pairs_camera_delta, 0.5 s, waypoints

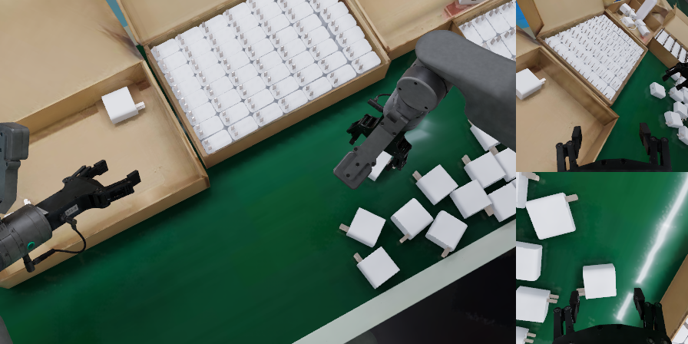R 192 -36 1063, -13 36 92, -79 -60 12, 66. L -214 3 959, 62 -47 63, 77 21 -60, 70. Camera 1097, 0 -30 -96

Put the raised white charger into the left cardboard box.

R: position x=+11 y=-4 z=+9 rotation rx=+1.6 ry=+5.0 rz=-3.3 grip=+4 | L: position x=+0 y=+0 z=+0 rotation rx=+0.0 ry=+0.1 rz=+0.0
